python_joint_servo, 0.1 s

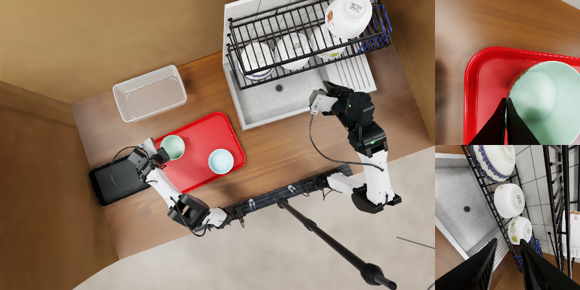R joints 2 79 101 -56 4 -67, 375 -241 401, 82 -1 -57, 52 -39 75, 33. L joints 34 116 82 -44 19 19, 381 431 58, 34 -18 -92, 16 -96 24, 4. Camera 267 185 1306, 5 -1 -100, -34 -94 -1
right.servo_j([0.040, 1.380, 1.758, -0.977, 0.062, -1.163])
right.gripper.move(0.033)
left.servo_j([0.594, 2.026, 1.428, -0.766, 0.325, 0.335])
left.gripper.move(0.004)

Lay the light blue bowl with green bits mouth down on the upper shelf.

right.servo_j([0.243, 1.545, 1.937, -1.223, 0.292, -0.625])
right.gripper.move(0.034)
left.servo_j([0.496, 1.845, 1.490, -0.886, 0.311, 0.271])
left.gripper.move(0.000)
